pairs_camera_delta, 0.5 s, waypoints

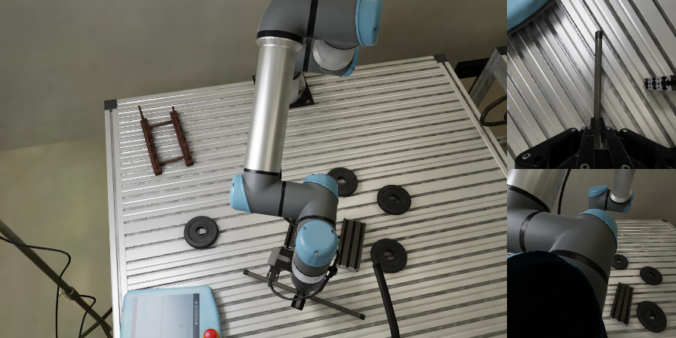R 118 300 1110, 0 55 84, 37 -78 51, 11. Camera 1126, 0 -55 -84

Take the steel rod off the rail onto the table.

position x=+0 y=+9 z=+14 rotation rx=+0.2 ry=+0.2 rz=-0.2 grip=-11
